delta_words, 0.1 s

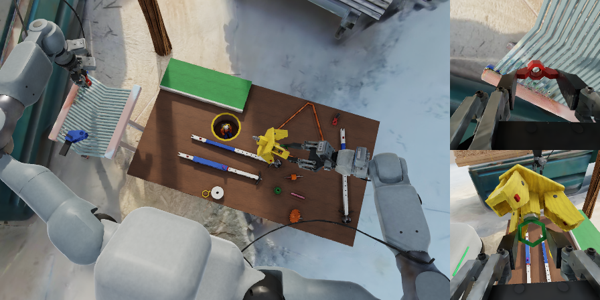R 189 995 240, -91 33 26, 30 6 95, 36. L -532 1157 555, 0 100 0, 22 0 -98, 47. Camera 1541, 0 97 24, 100 0 0

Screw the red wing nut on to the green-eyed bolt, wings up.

R right 0 tipaway 0 close 36 L right 31 up 20 near 12 cw 1 tipright 3 close 44
